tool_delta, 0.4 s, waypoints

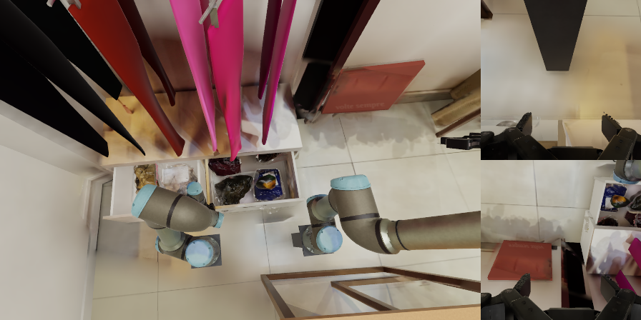R 660 661 294, -4 88 48, -99 2 -14, 88. L -223 1455 148, 3 95 -30, -100 0 -10, 87. Camera 1764, 0 95 32, 100 0 0

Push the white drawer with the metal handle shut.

R500500501 L479500493500498500501
